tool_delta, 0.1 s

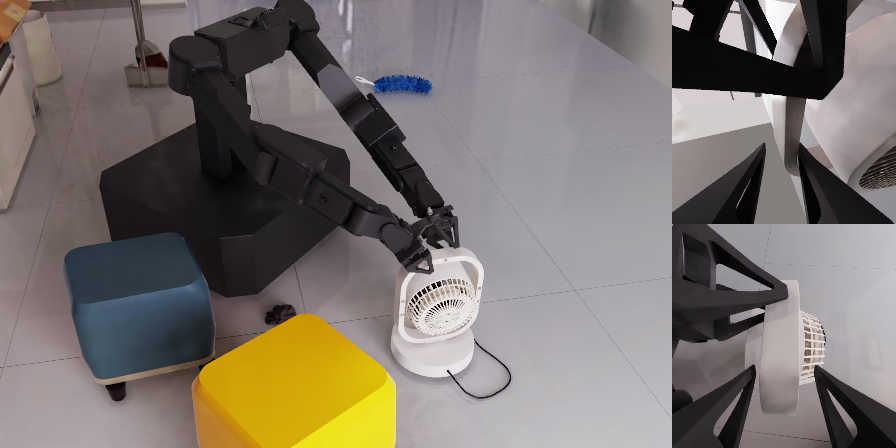R 207 980 1276, 60 78 19, 28 1 -96, 67. L 281 969 1313, 39 34 -86, -10 94 33, 36. Camera 1299, 0 56 83, 100 0 0

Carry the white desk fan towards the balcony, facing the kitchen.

R499498501500499499501 L503503500499500499500
